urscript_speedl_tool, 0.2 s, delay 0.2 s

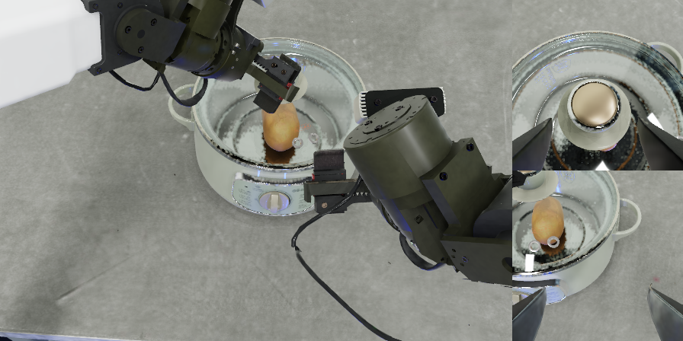R 124 420 285, -4 68 73, 100 -1 6, 74. L 14 420 425, 49 73 48, 70 -1 -71, 63. Camera 625, 0 83 55, 100 0 0

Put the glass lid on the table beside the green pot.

speedl(in_tool([0.001, 0.019, 0.002, 0.01, -0.05, -0.01]), a=5) # right
rq_move(39) # right
speedl(in_tool([0.000, 0.001, 0.023, 0.00, 0.00, 0.00]), a=5) # left
rq_move(71) # left
